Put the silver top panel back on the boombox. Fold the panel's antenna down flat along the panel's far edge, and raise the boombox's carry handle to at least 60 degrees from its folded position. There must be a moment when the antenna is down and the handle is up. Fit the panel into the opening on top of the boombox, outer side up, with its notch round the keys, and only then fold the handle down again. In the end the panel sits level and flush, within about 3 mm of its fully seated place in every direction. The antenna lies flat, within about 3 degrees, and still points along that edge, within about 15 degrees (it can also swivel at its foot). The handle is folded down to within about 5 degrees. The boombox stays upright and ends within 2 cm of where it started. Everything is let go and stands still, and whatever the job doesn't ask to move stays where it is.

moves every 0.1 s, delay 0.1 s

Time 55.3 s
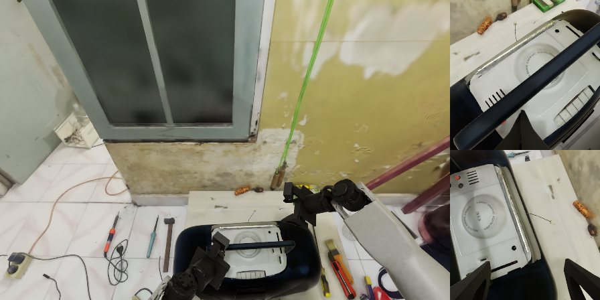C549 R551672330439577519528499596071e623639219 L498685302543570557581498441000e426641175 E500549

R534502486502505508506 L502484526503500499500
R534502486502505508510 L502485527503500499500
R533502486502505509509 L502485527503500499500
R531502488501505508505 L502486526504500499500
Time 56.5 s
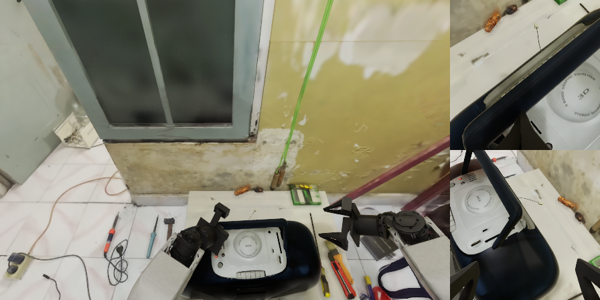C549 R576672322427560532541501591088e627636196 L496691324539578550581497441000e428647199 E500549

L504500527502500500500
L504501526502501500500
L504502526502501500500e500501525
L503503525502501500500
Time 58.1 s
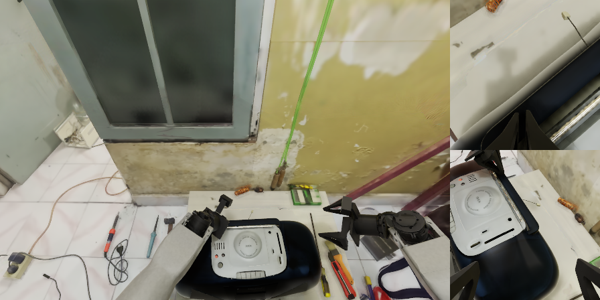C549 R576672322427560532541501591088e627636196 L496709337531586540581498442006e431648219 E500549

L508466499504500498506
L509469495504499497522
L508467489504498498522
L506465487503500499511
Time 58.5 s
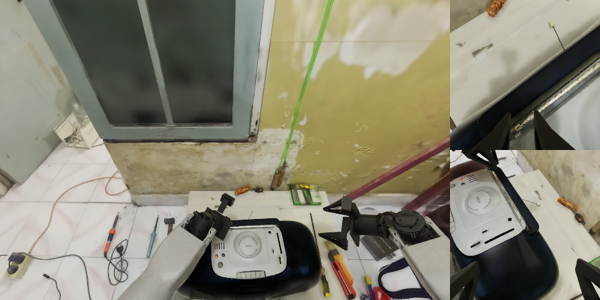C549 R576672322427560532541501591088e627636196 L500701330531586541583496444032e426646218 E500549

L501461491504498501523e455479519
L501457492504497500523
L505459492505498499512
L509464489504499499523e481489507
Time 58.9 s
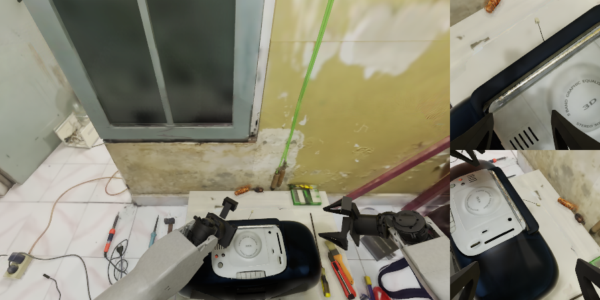C549 R576672322427560532541501591088e627636196 L499689326527586544585500448054e412640221 E500549

L512470484502499498522e483490506
L509471488502499497512
L504471499505497498500
L505478499503499498500e490493508
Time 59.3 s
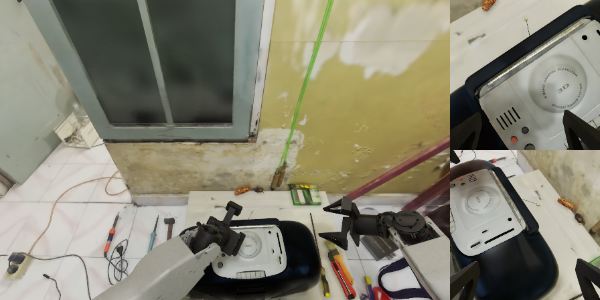C549 R576672322427560532541501591088e627636196 L501682319525586544587500450076e407637222 E500549

L508483495502500498514e487491513
L506483497503499497514
L501478508505497498508
L506479504504498497500e489491514
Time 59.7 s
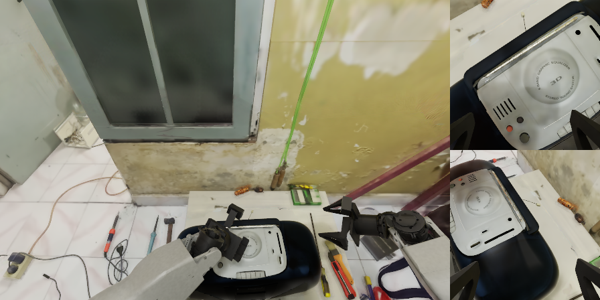C549 R576672322427560532541501591088e627636196 L502680315525587543586500450089e404635223 E500549

L508482500503499497500e486488517
L506481502503500497500
L500477510505497498500
L505483505504498497500e490491514
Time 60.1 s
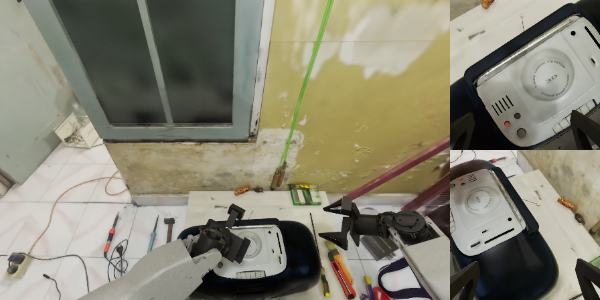C549 R576672322427560532541501591088e627636196 L503678313524587543587501450089e402633227 E500549

L508487502503499496500e490491514
L504487506503500497500
L499483514505498498500
L504488507503499497500
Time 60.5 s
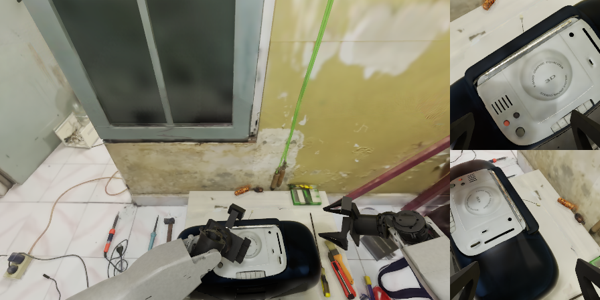C549 R576672322427560532541501591088e627636196 L503678313525587543587500450089e400631229 E500549

L505488505503499497500
L503491504502499498500
L502496502
hold
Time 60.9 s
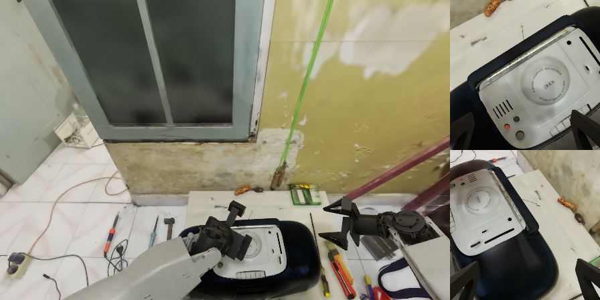C549 R576672322427560532541501591088e627636196 L504675313526586545587499451089e400631229 E500549

hold
hold
hold
hold
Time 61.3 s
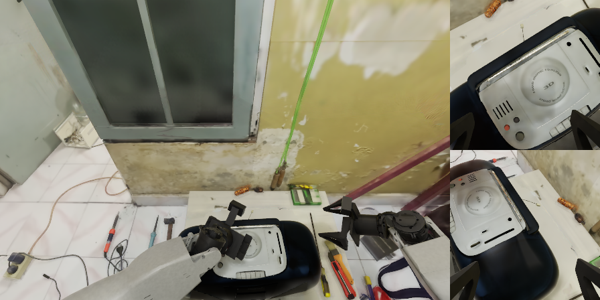C549 R576672322427560532541501591088e627636196 L504675313526585545587499451089e400631230 E500549

hold
hold
hold
hold
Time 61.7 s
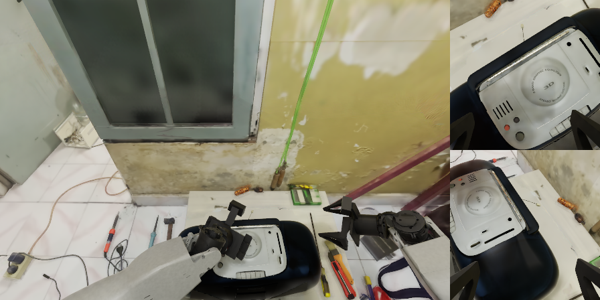C549 R576672322427560532541501591088e627636196 L504675313526585545587499451089e400631230 E500549

hold
hold
hold
hold
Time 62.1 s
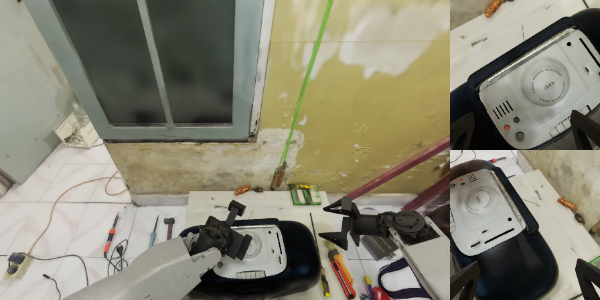C549 R576672322427560532541501591088e627636196 L504675313526585545587499451089e400631230 E500549

done
